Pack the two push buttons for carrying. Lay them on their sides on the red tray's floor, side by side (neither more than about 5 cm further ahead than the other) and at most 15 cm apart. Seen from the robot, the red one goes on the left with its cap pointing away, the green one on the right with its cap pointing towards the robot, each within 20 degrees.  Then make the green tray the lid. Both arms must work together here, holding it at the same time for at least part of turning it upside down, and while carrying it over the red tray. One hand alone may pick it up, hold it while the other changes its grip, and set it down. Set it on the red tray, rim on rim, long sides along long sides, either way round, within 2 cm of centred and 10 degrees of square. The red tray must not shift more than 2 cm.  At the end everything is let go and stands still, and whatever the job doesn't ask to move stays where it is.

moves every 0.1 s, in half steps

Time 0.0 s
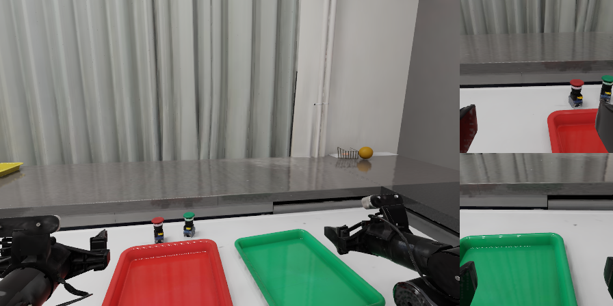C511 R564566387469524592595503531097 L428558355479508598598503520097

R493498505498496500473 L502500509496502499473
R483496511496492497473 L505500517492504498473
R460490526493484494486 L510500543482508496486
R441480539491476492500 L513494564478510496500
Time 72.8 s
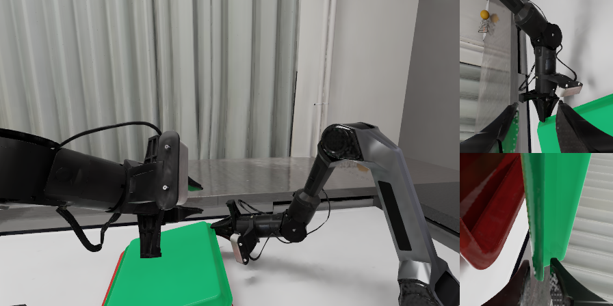C511 R481588410411527538469405495014 L486535344560538571506586449031

R503532505513502458500
R503530507514502454500
R508526512513502456500
R513524515510502459500
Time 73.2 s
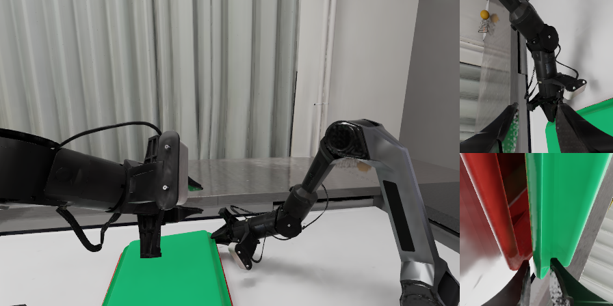C511 R483596409419545539447416489014 L486535344560538571506586449031

R511512515508504473500
R516500513507504485500
R518494512506502491500
R524496513504502493500
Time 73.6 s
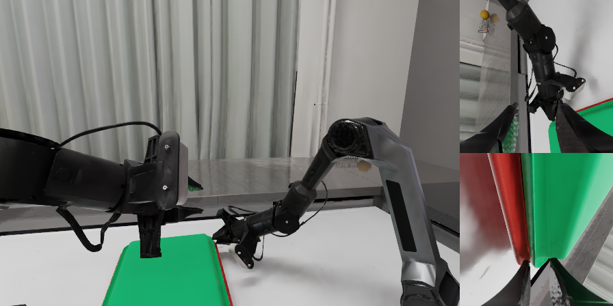C511 R483597410423549540442420486014 L486535344560538571506586449031

R526502512502502490500
R527506510500504490500
R527506508498504491500
R529506506497504493500
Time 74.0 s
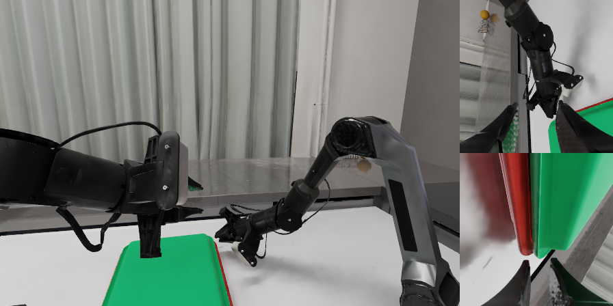C511 R486596411423550540441421485014 L486535344560538571506586449031

R527506506497504493500
R522506504499504494500
R515504505499504494500
R513504505499502494500
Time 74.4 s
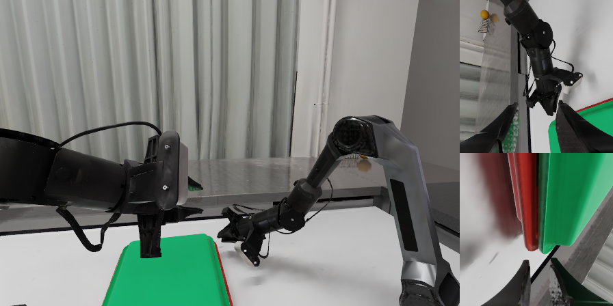C511 R487596411423550540441421486014 L486535344560538571506586449031

R513504505499502494500
R513506507499504494500
R511506506
R507506504
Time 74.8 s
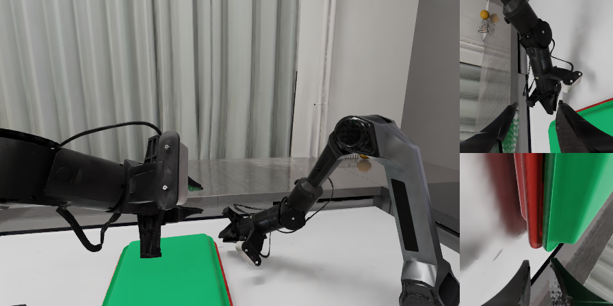C511 R488597411425552540439422486014 L486535344560538571506586449031

R505502503
hold
hold
hold
